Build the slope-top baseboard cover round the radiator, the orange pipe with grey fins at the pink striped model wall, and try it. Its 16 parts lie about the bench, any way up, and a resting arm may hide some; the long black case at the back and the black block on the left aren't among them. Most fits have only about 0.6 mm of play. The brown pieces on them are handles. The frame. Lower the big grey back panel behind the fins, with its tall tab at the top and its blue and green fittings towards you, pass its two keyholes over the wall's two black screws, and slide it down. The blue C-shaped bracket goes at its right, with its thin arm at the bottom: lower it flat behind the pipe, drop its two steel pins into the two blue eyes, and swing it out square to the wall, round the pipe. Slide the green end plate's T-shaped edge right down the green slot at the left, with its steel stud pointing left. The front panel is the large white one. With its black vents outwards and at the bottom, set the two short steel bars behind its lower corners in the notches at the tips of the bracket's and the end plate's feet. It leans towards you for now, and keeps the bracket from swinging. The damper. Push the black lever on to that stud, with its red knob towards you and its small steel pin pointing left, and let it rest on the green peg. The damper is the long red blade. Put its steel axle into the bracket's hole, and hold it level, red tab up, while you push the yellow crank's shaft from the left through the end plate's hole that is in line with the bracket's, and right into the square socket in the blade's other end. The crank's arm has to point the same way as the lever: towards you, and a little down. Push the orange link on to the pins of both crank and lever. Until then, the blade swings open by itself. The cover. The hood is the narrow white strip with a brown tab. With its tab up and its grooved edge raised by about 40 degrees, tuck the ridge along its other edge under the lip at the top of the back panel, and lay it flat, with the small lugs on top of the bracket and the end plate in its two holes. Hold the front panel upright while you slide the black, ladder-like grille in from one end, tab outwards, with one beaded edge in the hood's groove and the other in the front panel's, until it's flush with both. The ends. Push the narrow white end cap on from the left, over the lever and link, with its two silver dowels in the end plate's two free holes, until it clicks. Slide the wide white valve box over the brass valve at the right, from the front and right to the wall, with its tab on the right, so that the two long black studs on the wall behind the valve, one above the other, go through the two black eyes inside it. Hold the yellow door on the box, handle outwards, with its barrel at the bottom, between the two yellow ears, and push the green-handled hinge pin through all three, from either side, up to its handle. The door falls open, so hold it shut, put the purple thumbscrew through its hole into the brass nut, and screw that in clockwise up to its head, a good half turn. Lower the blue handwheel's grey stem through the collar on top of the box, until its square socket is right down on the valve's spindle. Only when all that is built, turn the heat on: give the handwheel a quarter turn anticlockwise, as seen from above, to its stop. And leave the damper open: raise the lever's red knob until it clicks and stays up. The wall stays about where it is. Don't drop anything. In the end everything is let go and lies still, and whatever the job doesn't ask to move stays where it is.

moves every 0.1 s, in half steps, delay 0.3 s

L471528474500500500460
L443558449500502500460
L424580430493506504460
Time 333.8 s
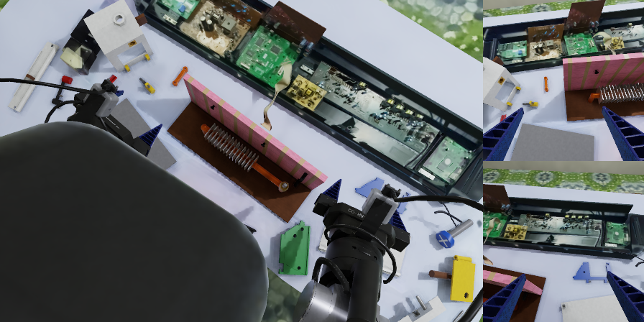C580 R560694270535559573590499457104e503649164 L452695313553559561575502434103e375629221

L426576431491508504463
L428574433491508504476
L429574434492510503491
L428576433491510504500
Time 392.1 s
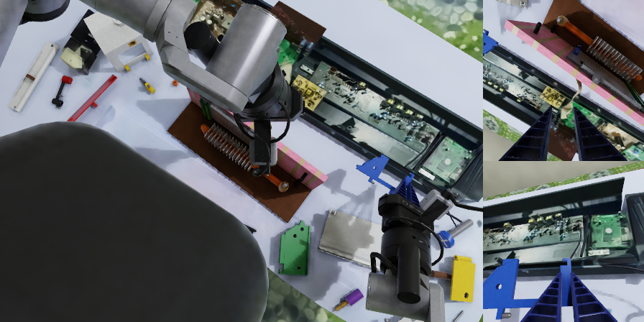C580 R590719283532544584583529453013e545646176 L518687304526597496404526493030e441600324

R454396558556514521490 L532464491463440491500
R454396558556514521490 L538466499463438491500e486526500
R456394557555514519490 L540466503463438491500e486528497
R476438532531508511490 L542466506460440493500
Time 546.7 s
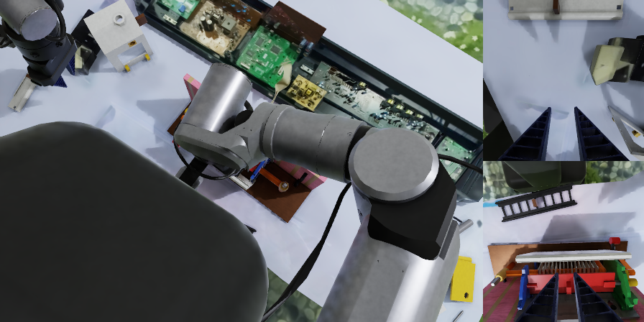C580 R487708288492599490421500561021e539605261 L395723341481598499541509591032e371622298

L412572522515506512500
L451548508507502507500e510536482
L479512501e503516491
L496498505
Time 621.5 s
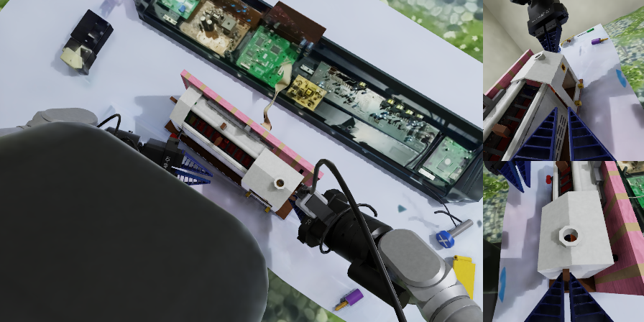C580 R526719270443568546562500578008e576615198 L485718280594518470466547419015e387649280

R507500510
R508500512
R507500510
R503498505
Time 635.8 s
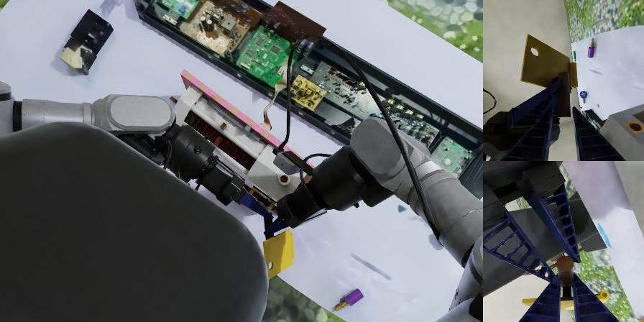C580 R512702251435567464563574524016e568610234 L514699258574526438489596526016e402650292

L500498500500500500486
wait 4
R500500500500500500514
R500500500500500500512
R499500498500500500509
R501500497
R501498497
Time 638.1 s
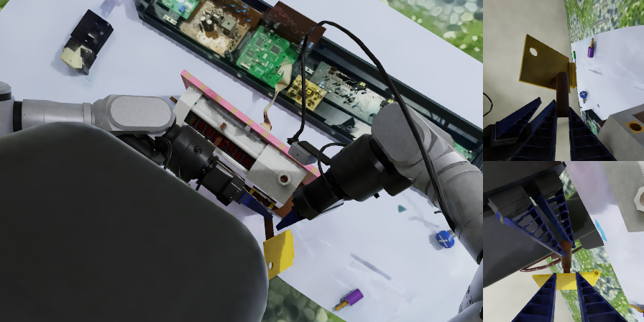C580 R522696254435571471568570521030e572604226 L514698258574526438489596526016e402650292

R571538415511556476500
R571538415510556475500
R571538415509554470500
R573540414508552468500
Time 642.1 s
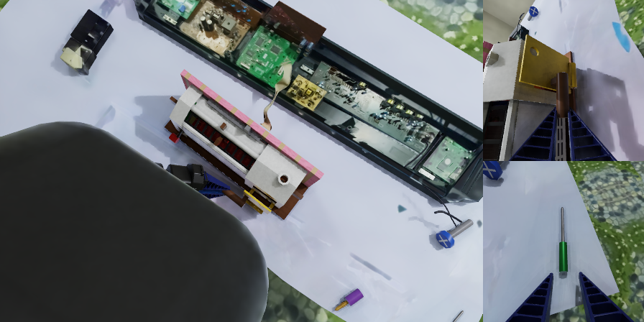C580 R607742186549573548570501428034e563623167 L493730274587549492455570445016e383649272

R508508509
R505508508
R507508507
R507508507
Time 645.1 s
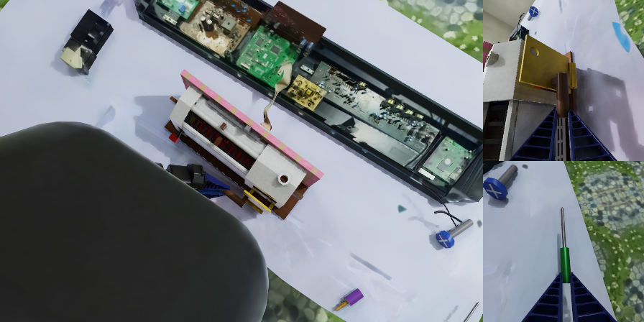C580 R614733197545578543576492435012e571610171 L493730274587549492455570445016e383649272

R416488591483440521490
R410492585490438521490
R402500573499440520490
R400502577506442520490
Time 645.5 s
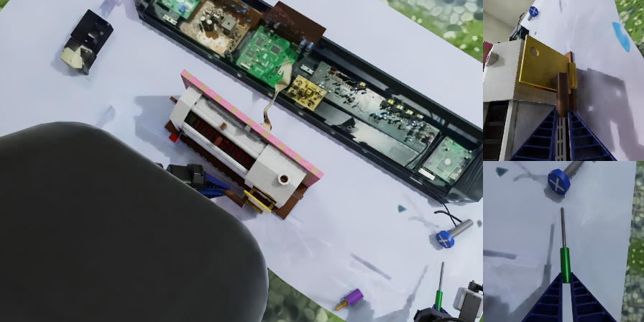C580 R600729216517591538596493473012e576600178 L493730274587549492455570445016e383649272

R396506563512444518490
R398506564518446517490
R395510552523448516490e484554501
R397512550526448514490e483558506
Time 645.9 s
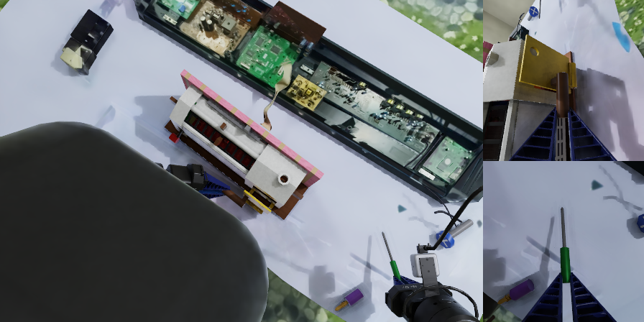C580 R579730231486590541598506519012e575605178 L493730274587549492455570445016e383649272

R393516541529446512490
R390516540534448511490
R413540528530462509490
R435564521525470505490
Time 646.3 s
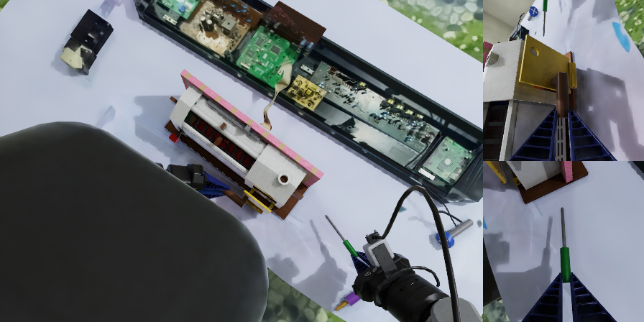C580 R555732242458579545580508559012e570618178 L493730274587549492455570445016e383649272

R473544506511486502490
R498514501
R509502499
hold
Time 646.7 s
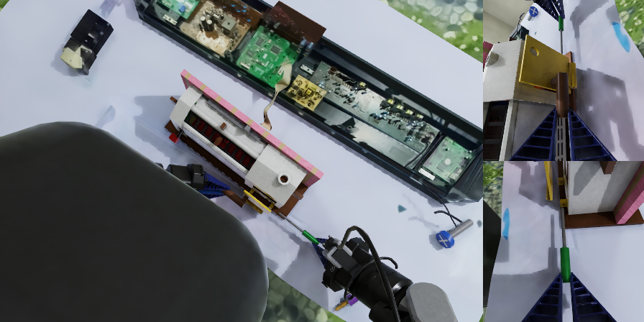C580 R540741247444568547564500577011e563632181 L493730274587549492455570445016e383649272

hold
hold
R499500506 L503502501502496499490
R497502509 L507506503502494499490
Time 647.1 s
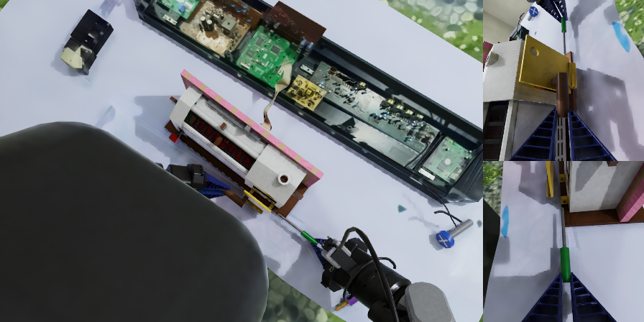C580 R541741246444569547564500577011e562634182 L493730274587549492455570445016e384649271

R496504512499498498490 L507508503499494498490
R497506509499496498490 L505506504499494498490
R497504507 L504504502
R498504504
R496504505500496500490
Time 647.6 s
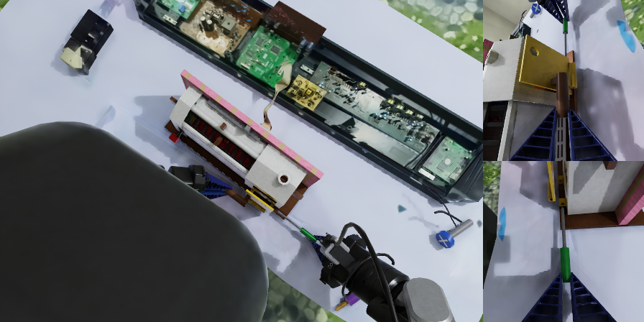C580 R541742249444569546563500577011e562634183 L495730275588548495458571443016e385650268

R496504505
hold
hold
hold
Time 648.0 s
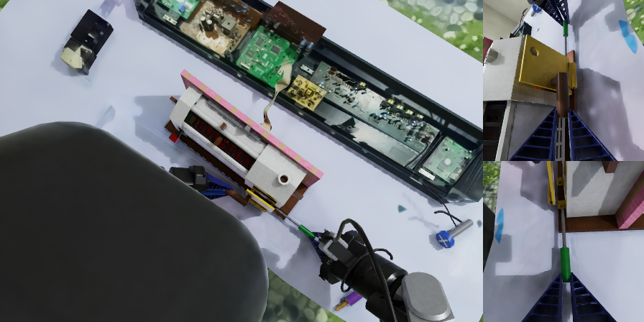C580 R540742250443569545562500578011e562635185 L495731274588548495458571443016e385651267

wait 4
L502502503
R498500501 L504502507
L504502507
L504500507
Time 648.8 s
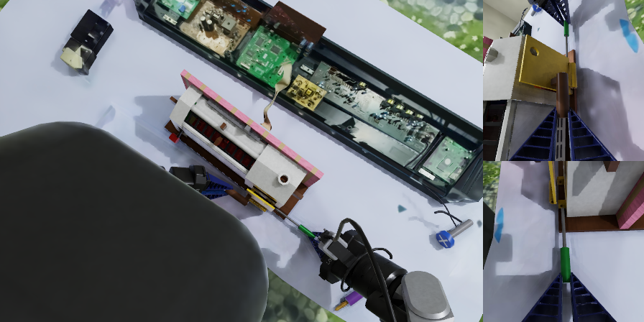C580 R540743250443569545562500579011e562635186 L495731275588548496458571443016e385651267

R498500501 L506500506
R497502502 L506502506
L502504503
L505502504
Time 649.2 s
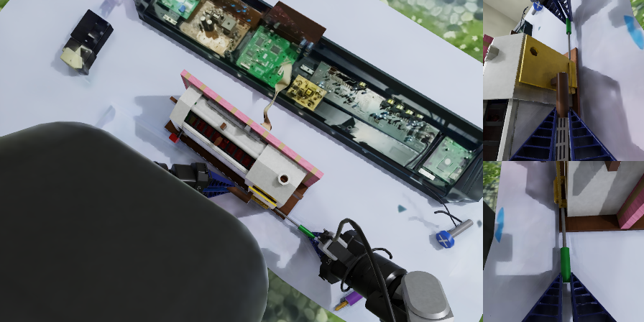C580 R540743250443569545562500579011e562635186 L497731277588548496459571443016e386651268

hold
hold
hold
hold
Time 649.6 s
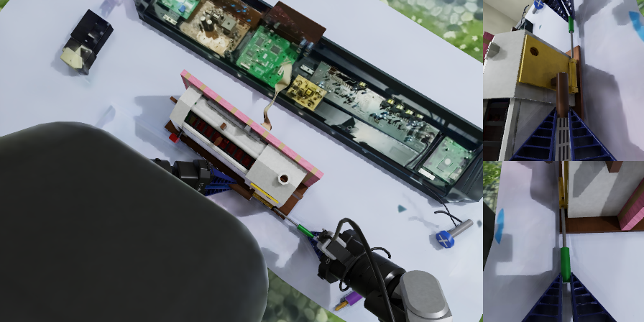C580 R539743250443569545562500579011e562636186 L497731278588548496458571443016e387652269

R498500501
R498500504
R494498506
R491498508
R490498507
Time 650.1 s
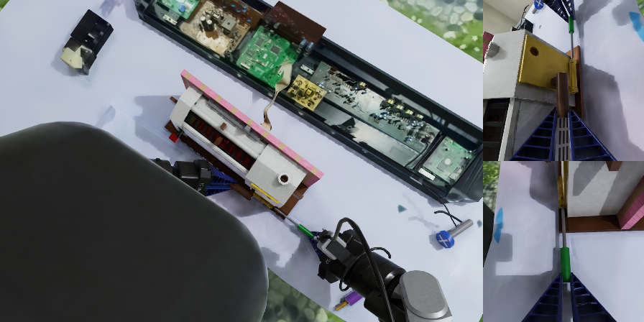C580 R539743250443569545562500578011e562636186 L497731278588548496458571443016e387652269

R490498507
R488496510
R500500500500500500490
hold
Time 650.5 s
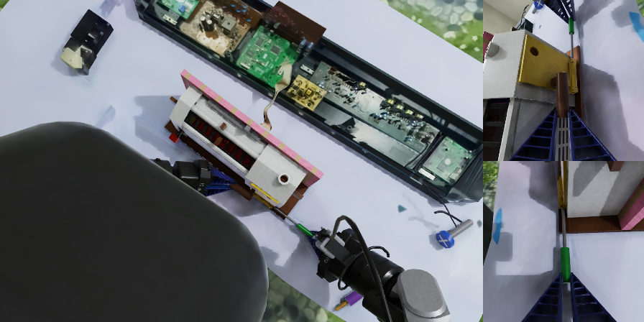C580 R539743251444570545562500578011e562636186 L497731278588548496458571443016e387652269

hold
hold
hold
hold
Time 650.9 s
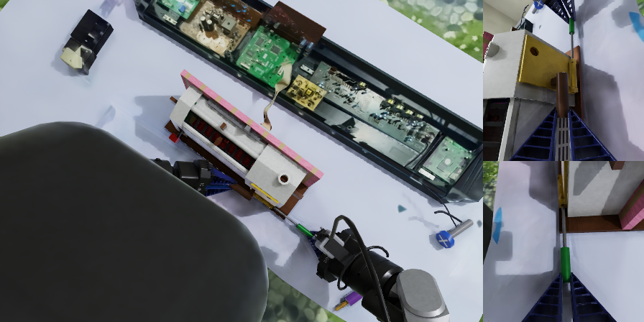C580 R539743251444570545562500578011e562635186 L497731278588548496458571443016e387652269

hold
R500498500499498498490 L499498498501498502490
R499496498498498497490
R498496501
R497498502
R499498503
R498498504
R498500504
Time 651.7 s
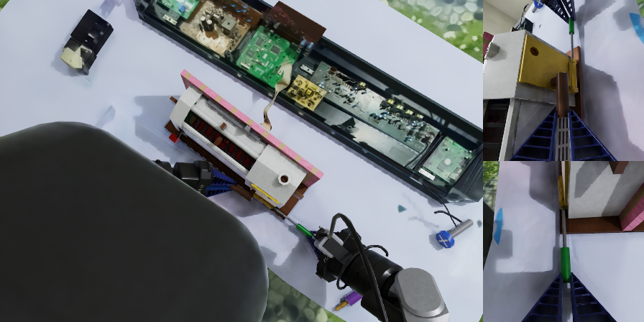C580 R539743251444571544562500579011e562634186 L497731277587549497458571443016e387651269

R498500504
hold
hold
hold
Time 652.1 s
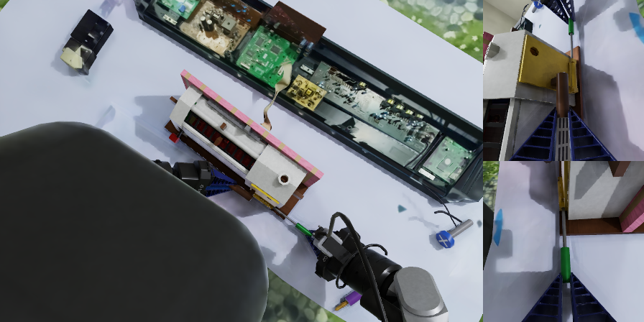C580 R538743251444571544561500579011e563634186 L497731277587549497458571443016e387651269

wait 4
R497498502
R495498503498498501490
R497498502
R498500501
R497500502
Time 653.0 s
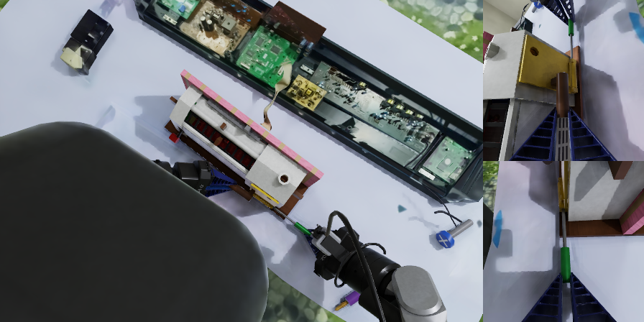C580 R537743252444571543561500579011e563634186 L497731277587549497458571443016e387651269

R495500503
R495500503
R495500503
R493498504
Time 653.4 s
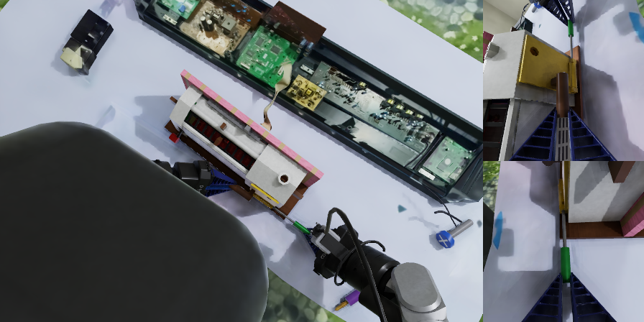C580 R537743252444571543561500579011e563634187 L497731278587549497458571443016e387651269

R492498505
R492498505
R492500505
R490500507
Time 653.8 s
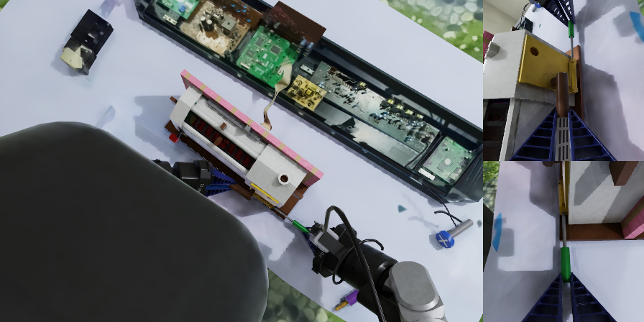C580 R536743253444571543561500579011e563634187 L497731278587549497458571443016e387651269

R488498508
R493498504
hold
hold
